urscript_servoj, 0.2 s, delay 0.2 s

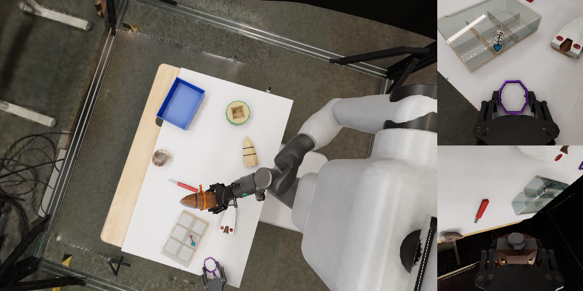R joints 0 15 -51 -119 -121 -40 46, 322 89 157, 55 52 -65, -37 85 37, 59. L joints -51 78 129 -75 -62 -51 -23, 253 372 33, 49 -66 -57, -80 -60 0, 50. Camera 325 -62 927, 2 -6 -100, -97 -25 -1
servoj([0.0008, 0.2585, -0.8937, -2.0772, -2.1203, -0.6894, 0.8030]) # right
rq_move(49) # right
servoj([-0.8868, 1.3675, 2.2547, -1.3095, -1.0803, -0.8868, -0.4044]) # left
rq_move(78) # left

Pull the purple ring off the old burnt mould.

rq_move(193) # right
servoj([-0.8894, 1.3672, 2.2547, -1.3138, -1.0796, -0.8821, -0.4040]) # left
rq_move(207) # left
